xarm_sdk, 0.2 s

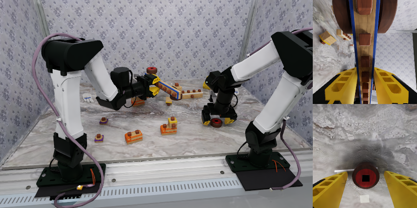R 229 -247 17, 25 -3 -97, -9 -100 1, 79. L 331 5 165, 51 -86 -2, 2 -1 100, 31. Camera -441 78 510, 86 -8 -50, -9 -100 0
right.set_servo_cartesian([228.8, -247.2, 17.2, 179.5, -14.6, -5.1])
right.set_gripper_position(722)
left.set_servo_cartesian([330.6, 5.5, 164.9, 91.0, 0.9, 30.4])
left.set_gripper_position(285)

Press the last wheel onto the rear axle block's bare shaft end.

right.set_servo_cartesian([229.7, -245.7, 16.8, 180.0, -14.5, -4.9])
right.set_gripper_position(726)
left.set_gripper_position(0)
